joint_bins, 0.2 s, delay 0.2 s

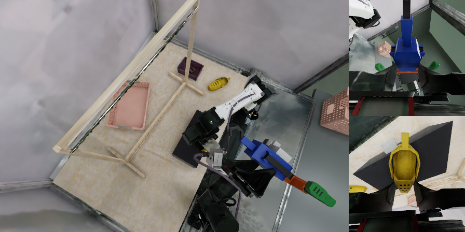R joints 60 107 99 -80 -9 -94, 188 -1 143, -11 10 -99, 45 89 4, 54. L joints -41 46 67 8 65 -94, -6 84 495, -32 -93 21, -29 30 91, 62. Camera 206 209 1007, 14 -27 -95, -89 -46 0

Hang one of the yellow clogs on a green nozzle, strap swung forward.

128 128 129 128 127 129 37 128 128 128 128 128 128 62
